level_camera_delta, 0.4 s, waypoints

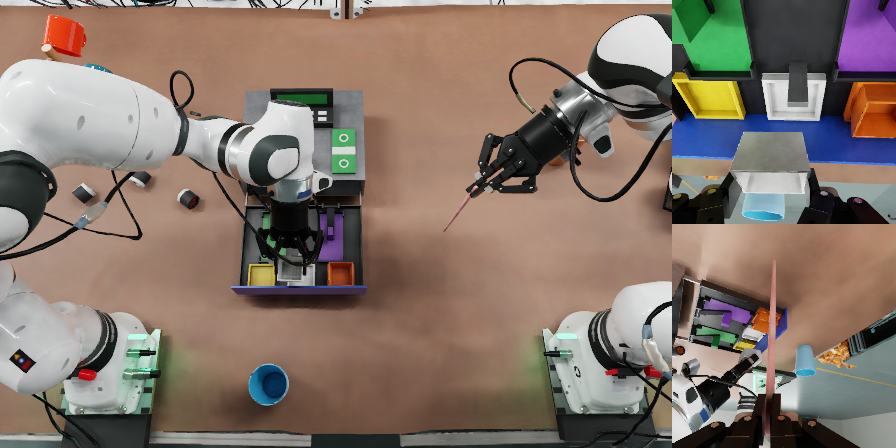R 242 714 336, -68 63 -38, 50 1 -87, 7. L -104 909 242, -4 76 -65, 100 3 -3, 56. Camera 1033, -1 93 36, 100 1 0

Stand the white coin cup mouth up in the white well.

R500500500500500500493 L514519502495498495459
